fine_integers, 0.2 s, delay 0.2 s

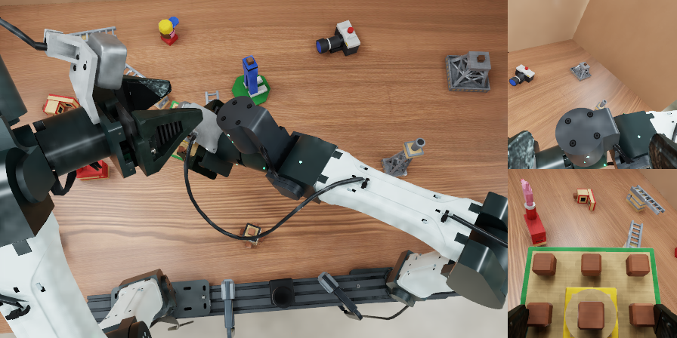R 276 147 237, 45 73 -51, 89 -42 18, 77. L 209 127 483, 45 -85 -28, -74 -52 42, 63. Camera -4 50 883, 31 -1 -95, -7 -100 -1
27563,14683,23662,-19933,-14014,-12744,7690,20888,12719,48335,19047,-6232,10795,6305

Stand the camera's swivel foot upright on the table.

29837,18589,18492,-18984,-16109,-10527,6112,21143,12871,47749,19171,-6225,10678,6342
